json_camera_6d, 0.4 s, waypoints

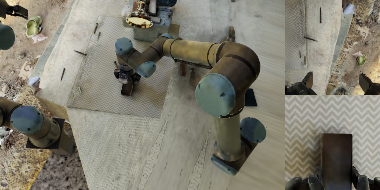R -75 -70 1214, 0 44 90, -98 -16 8, 57. L -526 -327 936, 1 -4 100, -100 -4 1, 87. Camera 1115, 1 -43 -90
{"right": {"position": [-0.075, -0.070, 1.214], "rotation": [-0.180, 0.883, -0.434, -0.984, -0.160, 0.083], "gripper": 0.057}, "left": {"position": [-0.526, -0.327, 0.936], "rotation": [-0.040, 0.998, 0.043, -0.999, -0.040, 0.006], "gripper": 0.087}}

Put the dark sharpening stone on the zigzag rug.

{"right": {"position": [-0.074, -0.068, 1.218], "rotation": [-0.180, 0.882, -0.434, -0.984, -0.157, 0.089], "gripper": 0.071}, "left": {"position": [-0.526, -0.327, 0.936], "rotation": [-0.040, 0.998, 0.044, -0.999, -0.040, 0.006], "gripper": 0.088}}
